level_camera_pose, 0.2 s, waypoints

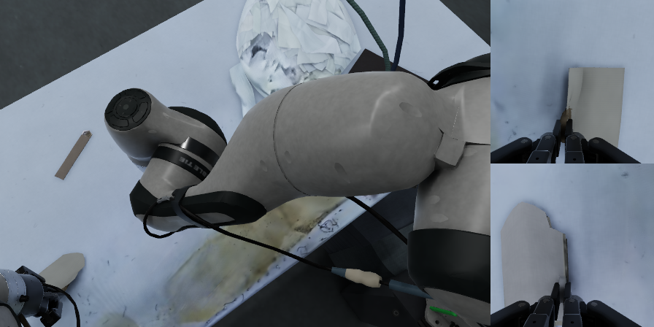R -165 789 231, 0 100 0, 51 0 -86, 9. L -393 781 -21, 0 100 0, -69 0 73, 9. Camera 813, 0 95 33, 100 0 0
R459697308500600500551500414009 L402695245500600500431500573009

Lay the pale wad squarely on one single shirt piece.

R459697308501600500551499414000 L402695245500600500431500573000
